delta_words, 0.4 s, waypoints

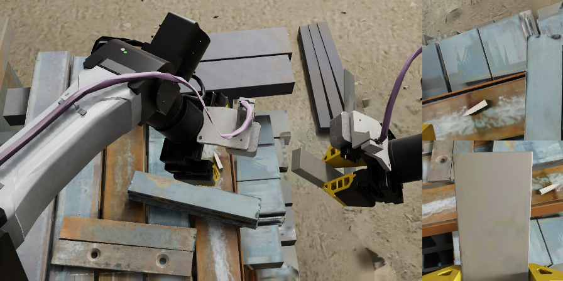R 166 565 272, -78 62 8, 11 1 99, 32. L 9 590 326, 49 87 5, -19 17 -97, 71. Camera 735, 0 86 50, 100 0 0

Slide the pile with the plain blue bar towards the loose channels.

R left 8 up 16 away 2 ccw 1 tipleft 5 close 32 L left 7 down 29 near 16 tipnear 6 tipleft 4 open 1
